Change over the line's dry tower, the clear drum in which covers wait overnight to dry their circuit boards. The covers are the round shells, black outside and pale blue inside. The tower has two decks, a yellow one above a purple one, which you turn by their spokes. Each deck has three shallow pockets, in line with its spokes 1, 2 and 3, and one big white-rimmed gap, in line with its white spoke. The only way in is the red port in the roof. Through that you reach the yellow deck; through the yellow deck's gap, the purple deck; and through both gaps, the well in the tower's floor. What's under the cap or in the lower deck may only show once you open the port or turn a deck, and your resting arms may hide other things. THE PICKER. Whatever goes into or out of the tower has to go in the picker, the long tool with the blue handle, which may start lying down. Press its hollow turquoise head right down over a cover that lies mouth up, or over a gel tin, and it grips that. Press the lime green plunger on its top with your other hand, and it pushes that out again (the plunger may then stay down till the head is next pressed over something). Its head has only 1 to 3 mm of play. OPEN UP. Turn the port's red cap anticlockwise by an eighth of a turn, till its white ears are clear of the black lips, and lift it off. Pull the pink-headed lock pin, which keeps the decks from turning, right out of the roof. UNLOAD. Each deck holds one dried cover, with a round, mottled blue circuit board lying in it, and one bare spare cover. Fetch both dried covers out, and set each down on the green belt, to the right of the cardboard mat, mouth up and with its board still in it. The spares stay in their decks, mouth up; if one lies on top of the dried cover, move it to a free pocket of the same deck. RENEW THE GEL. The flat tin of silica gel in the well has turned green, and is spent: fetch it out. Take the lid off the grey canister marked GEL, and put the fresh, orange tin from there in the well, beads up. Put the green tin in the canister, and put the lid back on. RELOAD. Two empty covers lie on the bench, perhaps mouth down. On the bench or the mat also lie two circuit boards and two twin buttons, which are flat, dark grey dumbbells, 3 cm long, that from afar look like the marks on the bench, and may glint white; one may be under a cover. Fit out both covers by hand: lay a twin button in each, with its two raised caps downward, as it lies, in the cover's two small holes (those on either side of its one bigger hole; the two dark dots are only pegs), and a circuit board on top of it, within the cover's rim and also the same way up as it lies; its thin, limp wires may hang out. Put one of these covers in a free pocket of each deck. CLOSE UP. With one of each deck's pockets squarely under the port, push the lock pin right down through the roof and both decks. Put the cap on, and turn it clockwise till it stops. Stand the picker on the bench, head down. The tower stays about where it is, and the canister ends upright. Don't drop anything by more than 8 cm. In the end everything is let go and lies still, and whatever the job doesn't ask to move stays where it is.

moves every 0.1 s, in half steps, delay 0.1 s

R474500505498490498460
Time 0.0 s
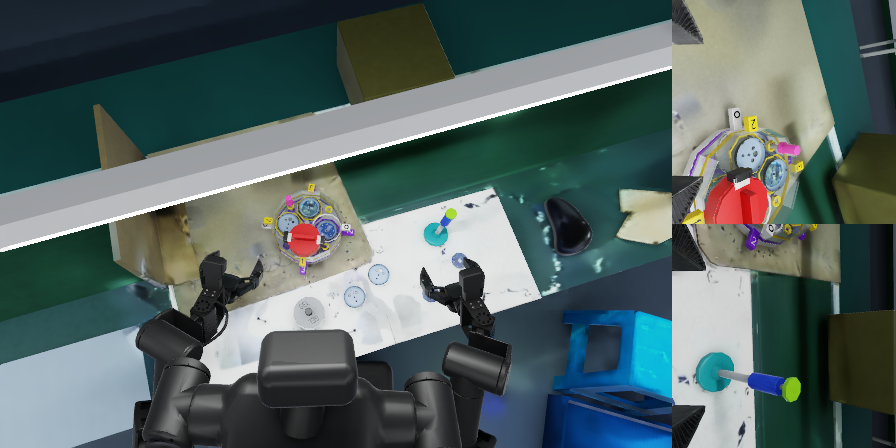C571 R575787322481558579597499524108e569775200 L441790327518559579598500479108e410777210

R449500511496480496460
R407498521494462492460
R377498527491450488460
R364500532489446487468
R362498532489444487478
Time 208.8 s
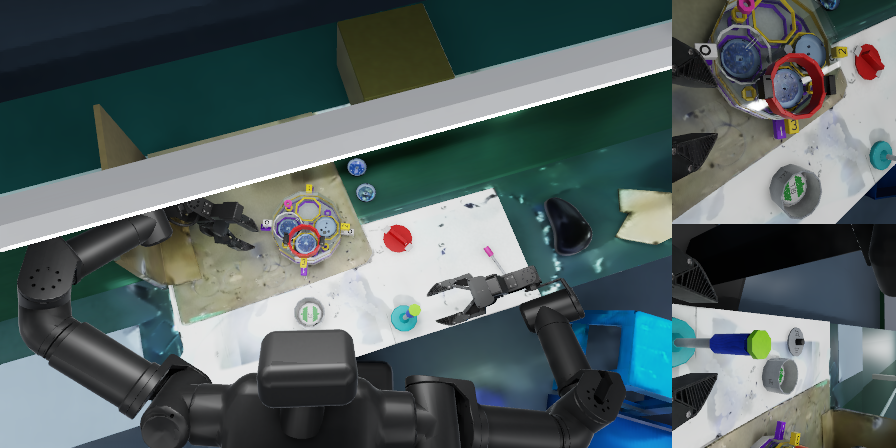C571 R566793291416548476472500596065e619730230 L448792334554583489481500402044e375696278

L522456383500522498500
L521484377500522498500e458526430
L521508377500520498500e462540436
L523536381498518498500
L520556387498518498500
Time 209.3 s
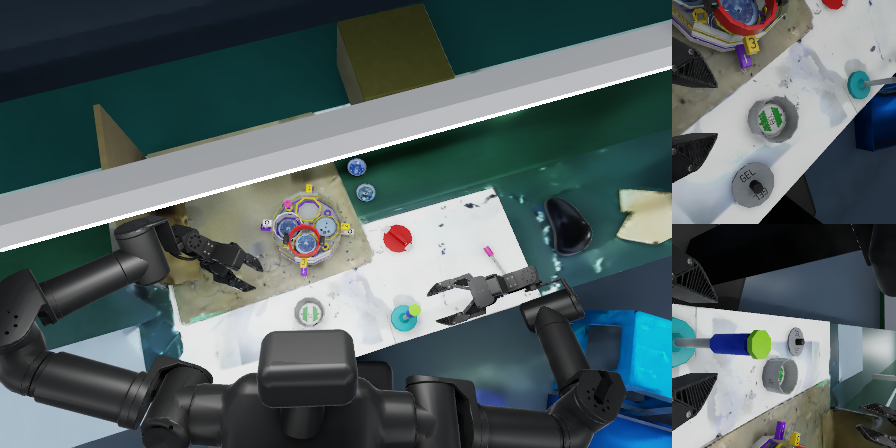C571 R566793291416548476472500596065e619730230 L452787308553583481465501406044e365697262

L516574393498518498500
L516582393496516498500
L516586393494516500500
L514586393494518500500
L519586401494516500500
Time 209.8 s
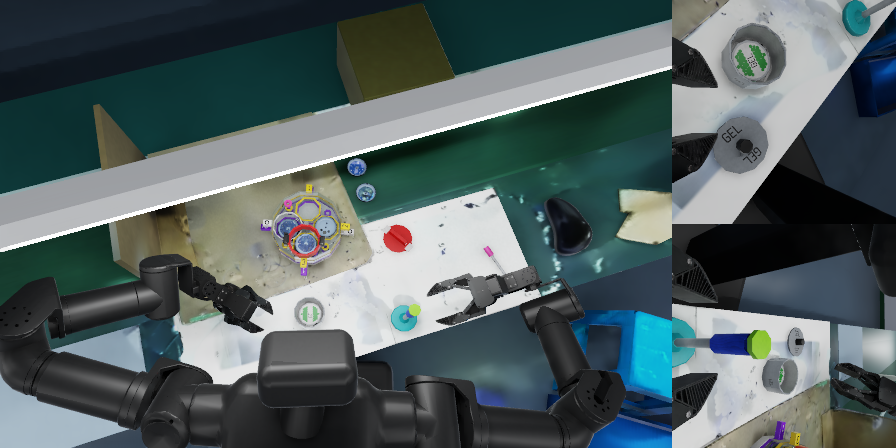C571 R566793291416548476472500596065e619730230 L458807280550583474450503414044e365704263

L525588410494512500500
L523570437496508502500
L518550461
L509526483
L502510492
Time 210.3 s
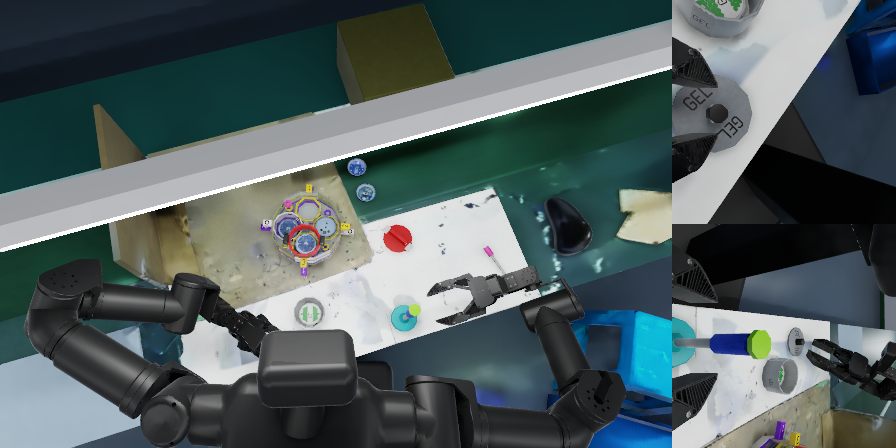C571 R566793291416548476472500596065e619730230 L463822266548582469444501417044e372709276

hold
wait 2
L506516496
L516530491
L517534485
L515532483
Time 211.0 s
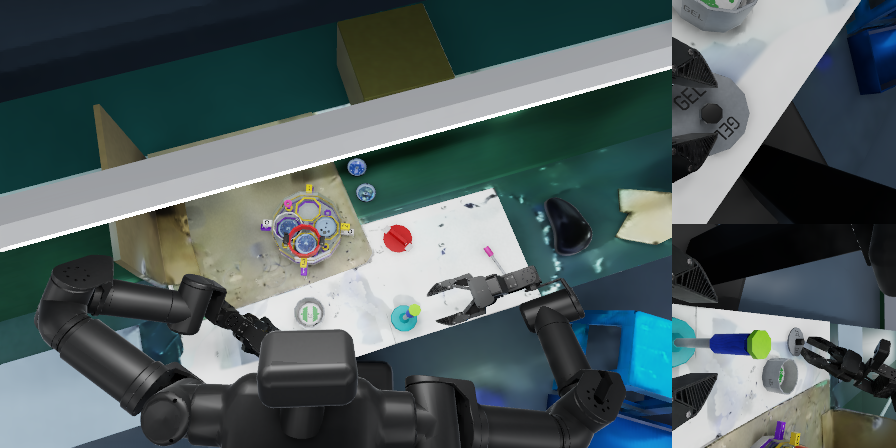C571 R566793291416548476472500596065e619730230 L465827264548582469444501417044e375712280

L507518490
L502506494
L500500500500500500460
L500500500500500500460
L500500500500500500466
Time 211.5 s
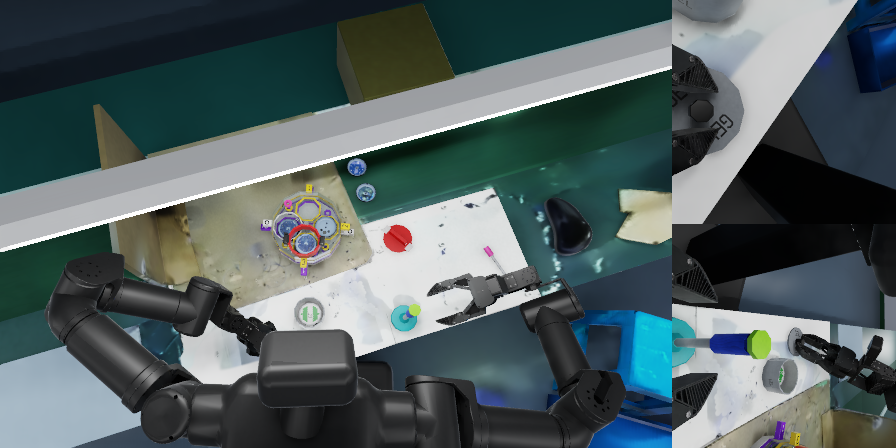C571 R566793291416548476472500596065e619730230 L467830263547582468444501417027e377715283

L500500500500500500481
L500500500500500500481
L500500500500500500481
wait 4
L500474500
L500448500
L519416521487506483490
L534398542474510467490
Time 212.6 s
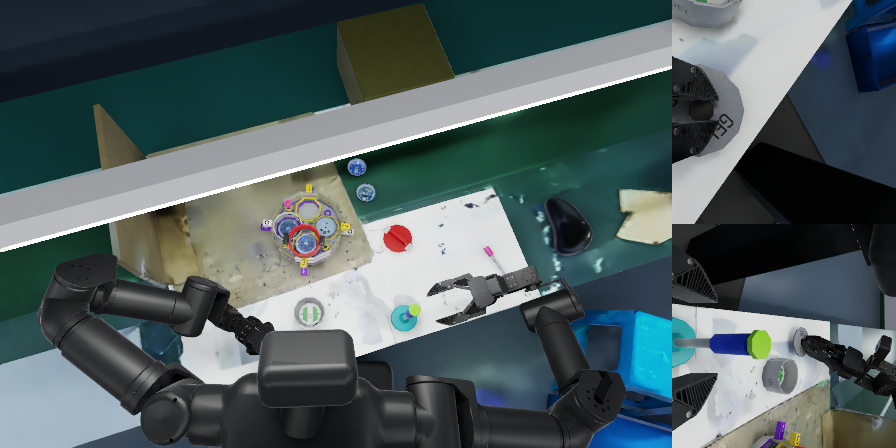C571 R566793291416548476472500596065e619730230 L468823262549580465442499418020e376712282

L542398580470512458490
L551402587465516452490
L555454595493514484490
L557498595523510519490
L550524573538508536490
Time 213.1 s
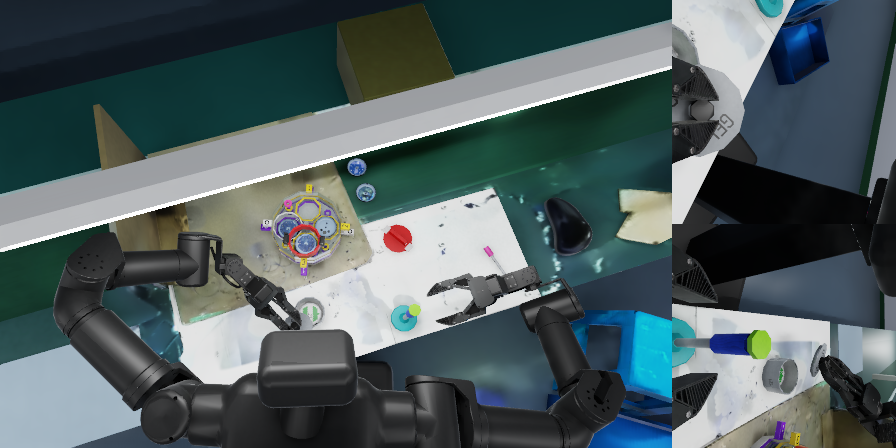C571 R566793291416548476472500596065e619730230 L480804280560559446433499426020e383711289

L539548556544504542490
L519554523528504529490
L508546504511504511490
L500532500
L498512498
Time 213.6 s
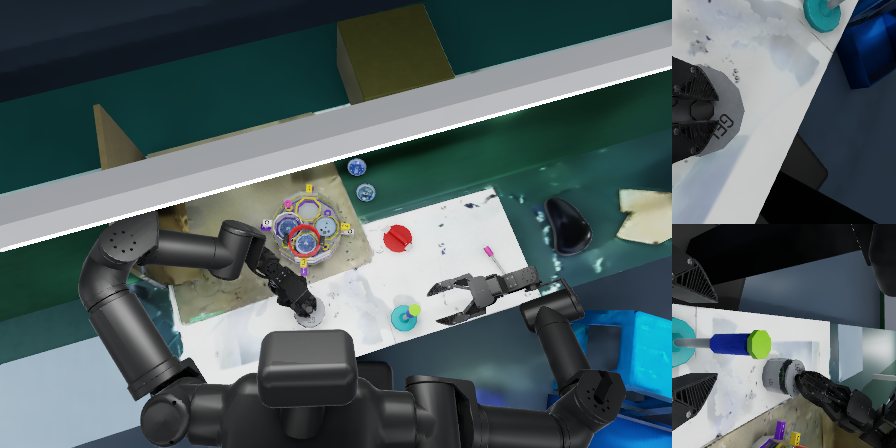C571 R566793291416548476472500596065e619730230 L487814291542582461432501427020e397703300

hold
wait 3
L500508498
L500516498500502500490
L500518498
L500518500
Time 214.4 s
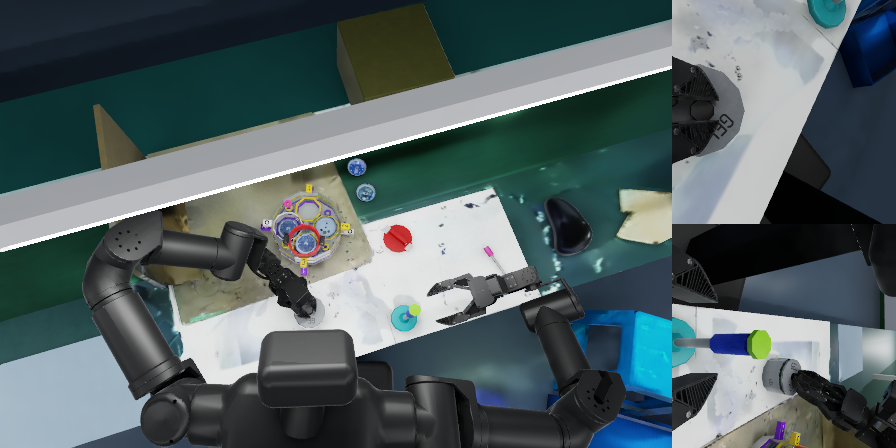C571 R566793291416548476472500596065e619730230 L486816290542582461431500427020e398705300

L500510500
hold
hold
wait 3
L500500500500500500521
L500500500500500500521
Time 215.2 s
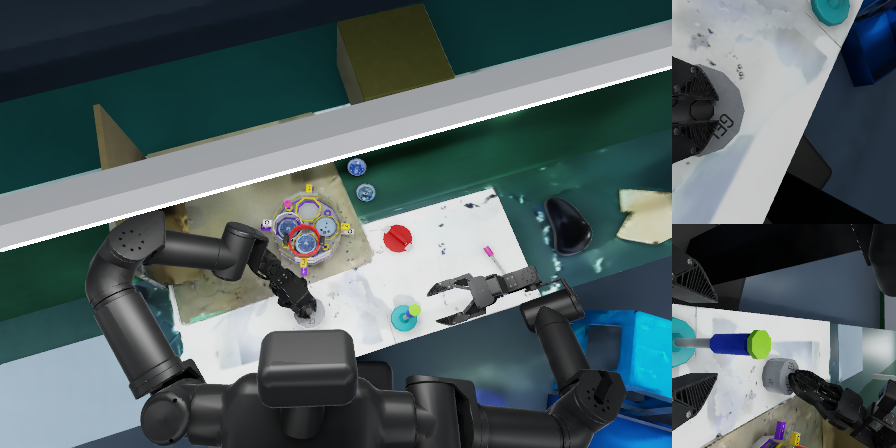C571 R566793291416548476472500596065e619730230 L486819290541582461431500428020e399707301

L500500500500500500518
L500500498500500500507
hold
hold
hold
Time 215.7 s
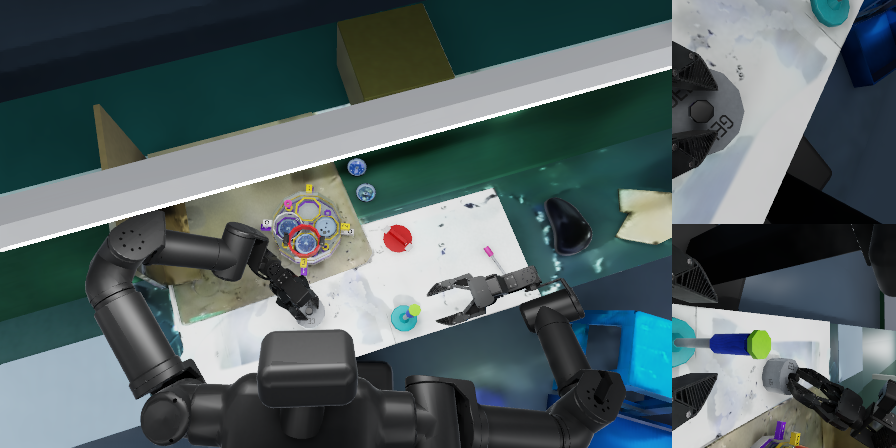C571 R566793291416548476472500596065e619728230 L486819290541582461431500428039e399706300

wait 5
R519498517495510488475 L491476511
R538496536491522474475 L481452519
R563498555484534459481 L472422534
R580508562477542449493 L466404538
R589528557471542442500 L472416538
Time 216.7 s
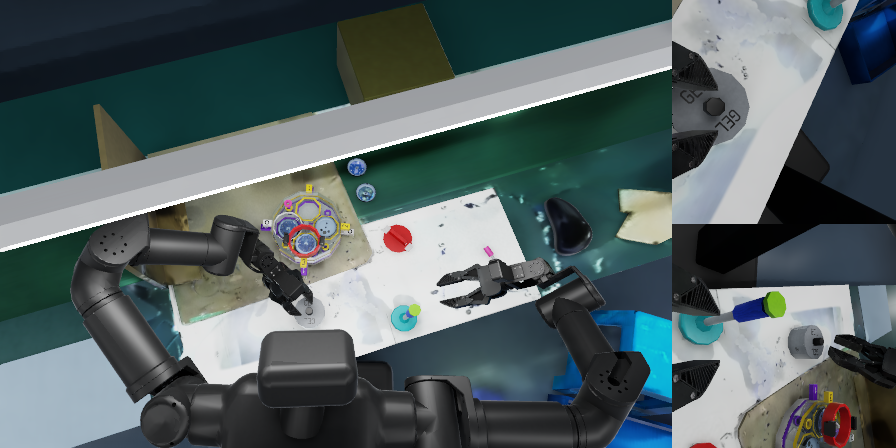C571 R572791300420559488490507599042e621711235 L482810293541582460431499428039e395701298

R587534559473544443500 L480436529
R584538569477544447500 L491466515
R580546572477544447500 L498488506
R580554572477546447500
R580556572477544447500e444502613
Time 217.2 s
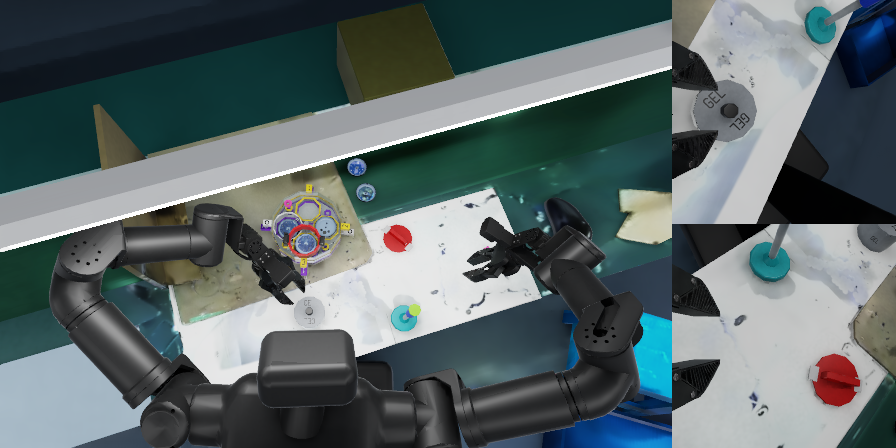C571 R598801321460592499546521586040e612687256 L478797298541582461431500428039e389694292

R580558570475544447500e431528626
R576560572475546447500
R570572564477540451500
R567586554480536455500
R543582522486522473500
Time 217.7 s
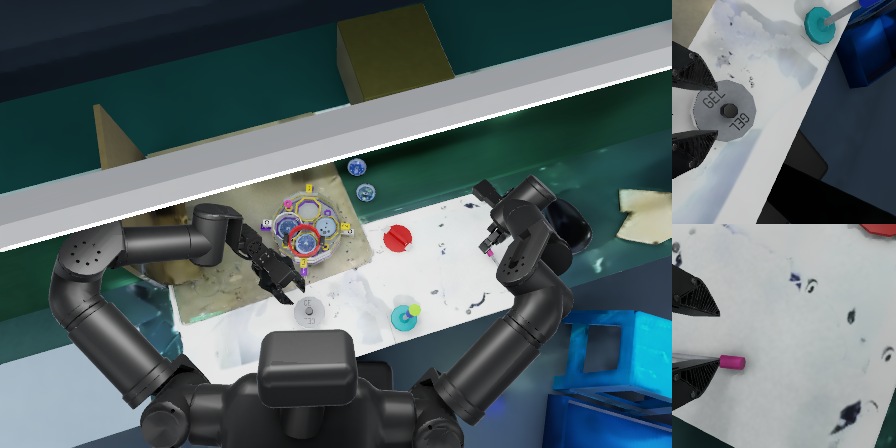C571 R619814340503599487583505556040e593696286 L478797298541582461431500428039e389694292

R518574497493506488500
R509540485
R500516492
hold
hold
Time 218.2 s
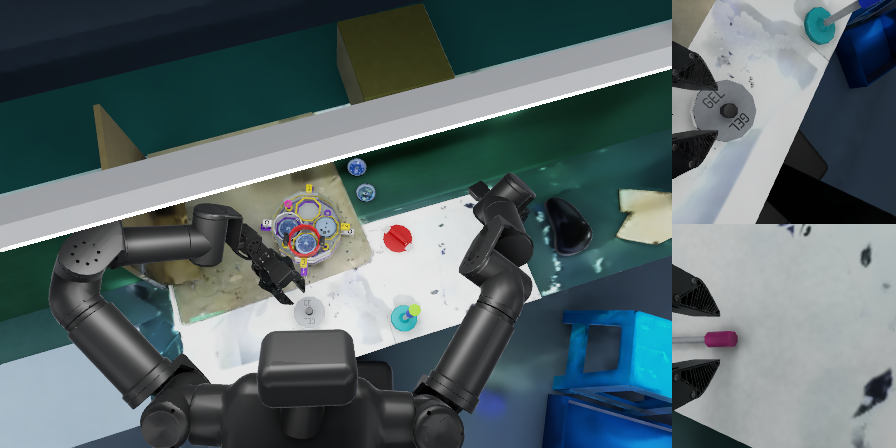C571 R624825341511598483586500551040e584713293 L478797298541582461431500428039e389694292

hold
R496518496500498502500
R496534492500496502500
R499542486
R503540488
R504524492
R500510496
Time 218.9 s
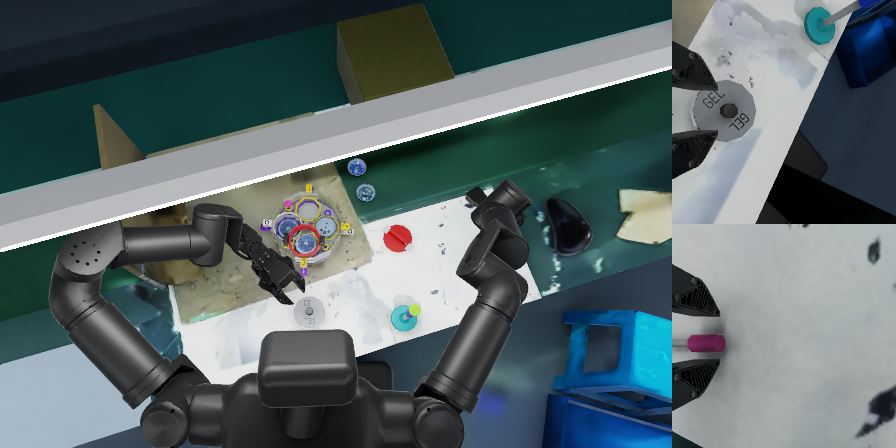C571 R623832340510598483585500552040e584717293 L478797298541582461431500428039e389694292

R500502500500500500460
R500500500500500500460
R500500500498500500470
R500500500498500500484
R502502498500498498484
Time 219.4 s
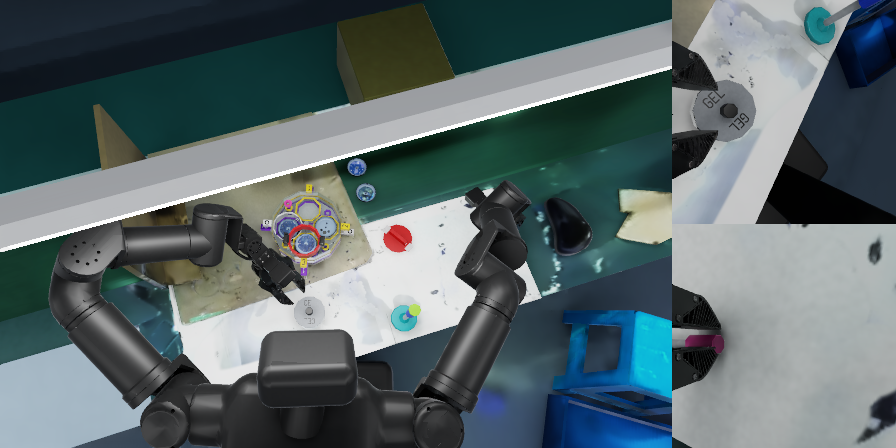C571 R623833340510598482585501552016e583718293 L478797298541582461431500428039e389694292

R504500498500500498484
R502500496
hold
hold
hold
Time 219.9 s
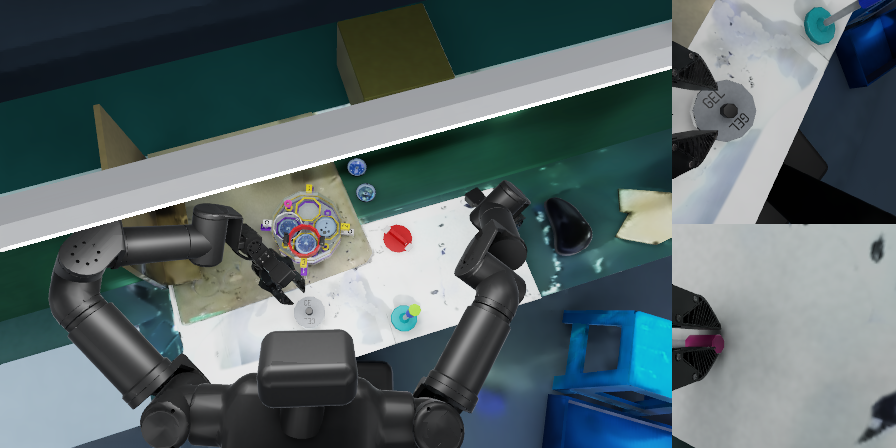C571 R623833340511598482585500552016e583718293 L478797298541582461431500428039e389694292

R498472502
R498446506502500502490
R477418517508498508490
R455406517511496511490
R415418525515490519490
R389434530521488525490
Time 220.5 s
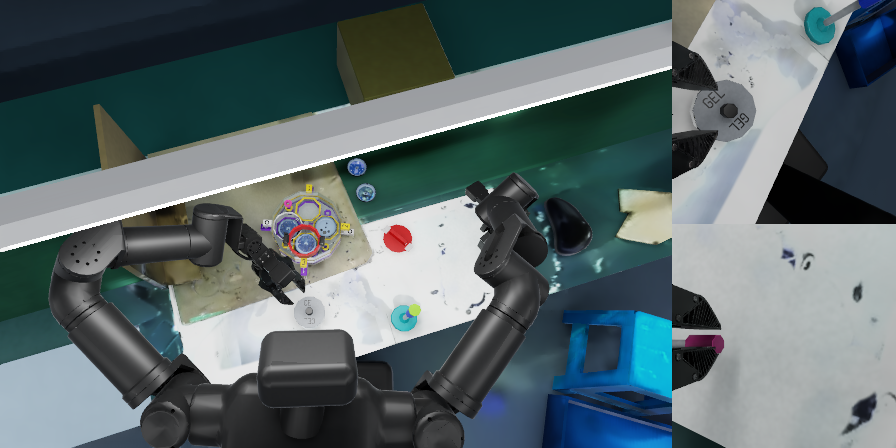C571 R616819341505599486584503554017e589702290 L478797298541582461431500428039e389694292

R375442529524488529490
R376440531524488527490
R376442531522486527490e538472456
R375442529522486529490e538484458
R375444529522488529490
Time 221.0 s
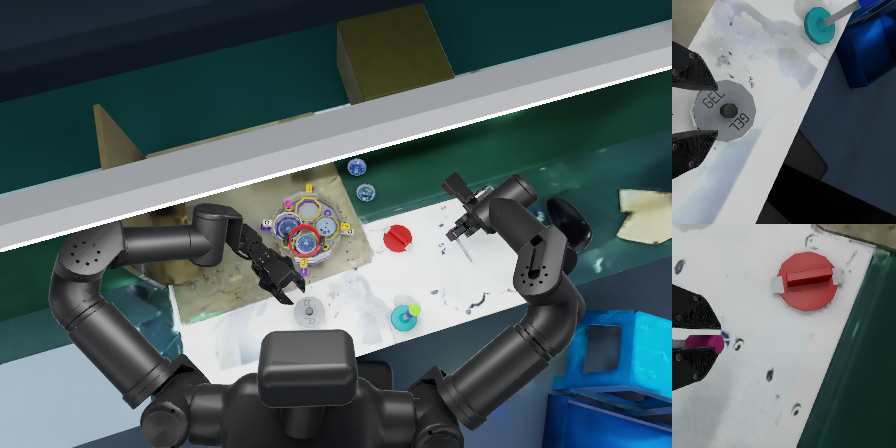C571 R586806346483599504576511565017e597688280 L478797298541582461431500428039e389694292

R375444529524488527490
R373448527524488527490
R373452525522486529490
R373454525522486529490
R375458525522488527490
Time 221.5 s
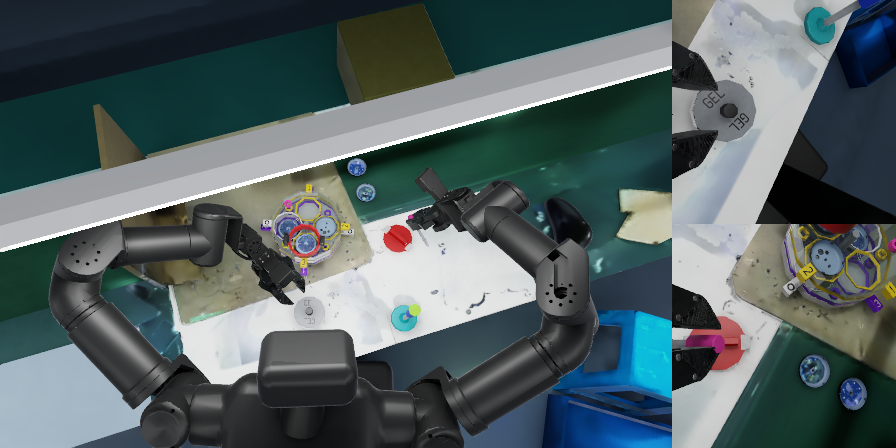C571 R558795352461590517566514574017e602687274 L478797298541582461431500428039e389694292

R373466519520486527490
R373468519520486529490e501534512
R373474519520486529490e497540518
R371474521522488529490
R369478519522488527490
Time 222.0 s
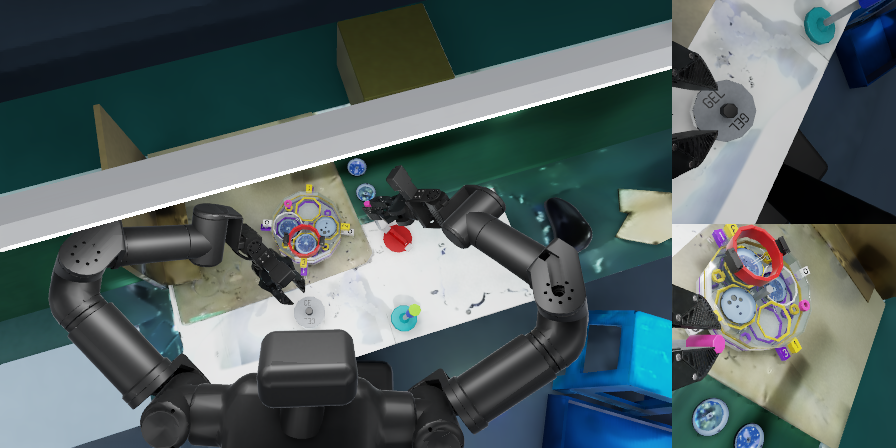C571 R523784359436571529552513584017e601694277 L478797298541582461431500428039e389694292

R367480517520486527490
R369484519520486529490
R371484523522486529490
R371486521520486527490
R369484521520486527490
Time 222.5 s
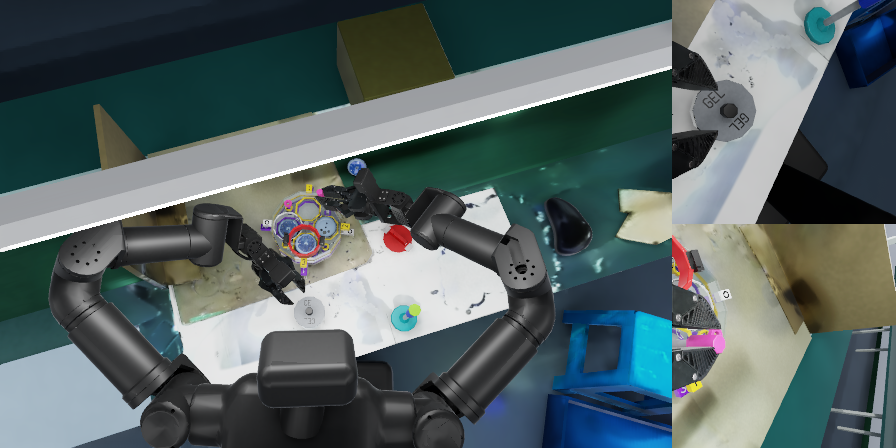C571 R493779365418548532540508591017e593704287 L478797298541582461431500428039e389694292

R383494520519488525490
R401508515517490523490e434582530
R443526511509496514490e455568515
R476538505502498506490
R496522504
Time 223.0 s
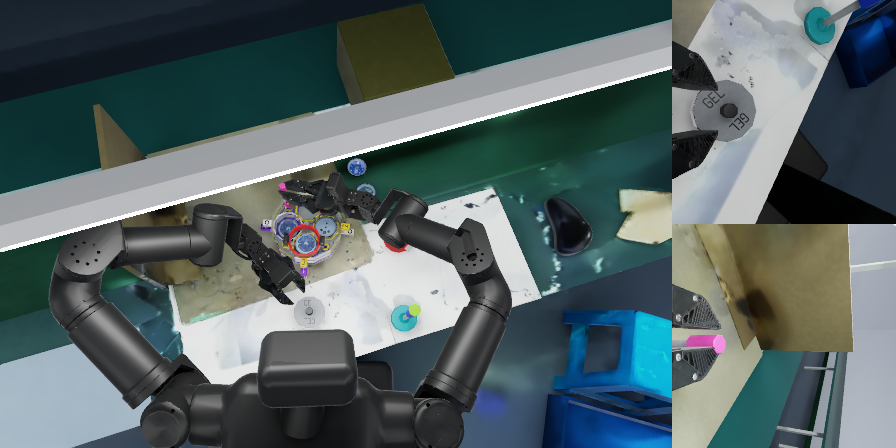C571 R467779370408526529531500595017e578721296 L478797298541582461431500428039e389694292

R498508502
R498496502
R496496500
R496496500
R496496500
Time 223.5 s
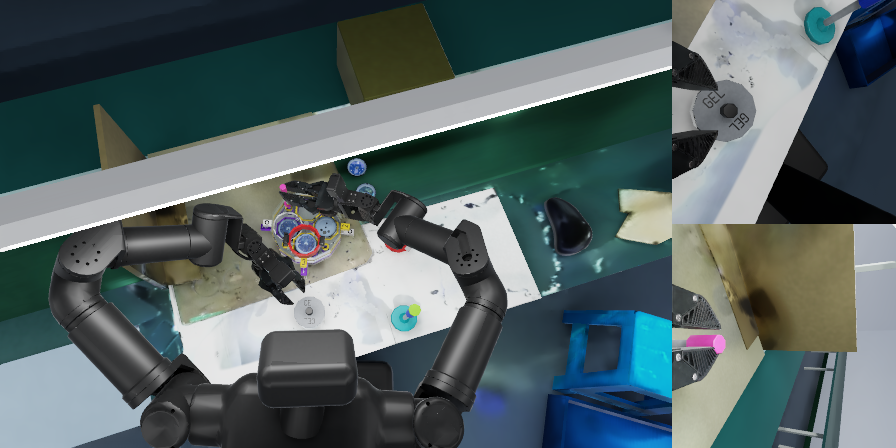C571 R467781370408526529530500595017e576723296 L478797298541582461431500428039e389694292

hold
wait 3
R504508500502502502490
R508516502
R506524500
R502524500
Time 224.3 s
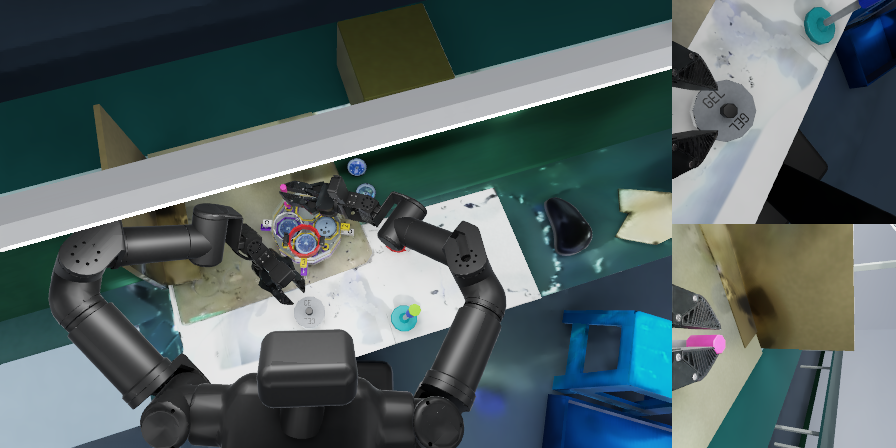C571 R468782370408524530531499595017e576725296 L478797298541582461431500428039e389694292

R500526498
R500530498
R502534498
R502536498
R502536500
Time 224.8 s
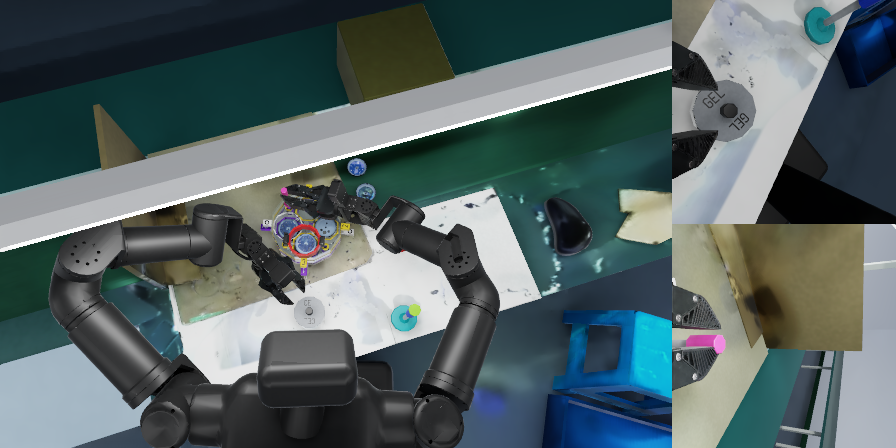C571 R468789370408524530531499595016e574729296 L478797298541582461431500428039e389694292

R502536500
R502532500
R502530500
R502518500
R502508500
